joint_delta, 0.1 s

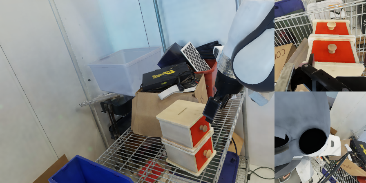R joints -17 3 -1 -145 6 173 -17, 534 -179 242, 40 -11 -91, 15 99 -6, 88. Camera 336 336 580, 65 -67 -36, -76 -61 -25

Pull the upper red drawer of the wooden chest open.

R500551502524503529503483
